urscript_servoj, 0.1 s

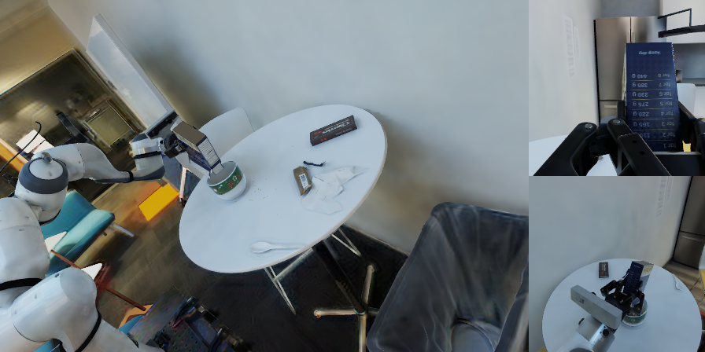R joints 64 50 -37 -80 -52 64 -60, 551 134 237, -7 -98 16, -100 7 -3, 43. Camera 243 -757 516, 39 77 -50, 60 -63 -49
servoj([1.1245, 0.8806, -0.6467, -1.4033, -0.9089, 1.1118, -1.0553])
rq_move(123)

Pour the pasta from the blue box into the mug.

servoj([1.0912, 1.0818, -0.6459, -1.2436, -0.9730, 1.0174, -1.1571])
rq_move(244)
